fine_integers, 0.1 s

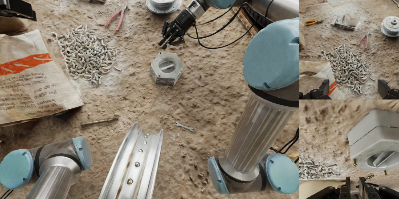R 533 -52 138, -49 66 -58, -81 -59 1, 20. L 382 343 450, 51 0 -86, 1 -100 1, 88. Camera 72 3 770, 29 0 -96, 2 -100 0
53300,-5195,13781,-22050,11347,11492,2013,38228,34268,45032,30250,152,8289,8756

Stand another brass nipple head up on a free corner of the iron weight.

53388,-5205,14044,-22102,11363,11392,1963,38230,34266,45036,30249,152,8290,8760
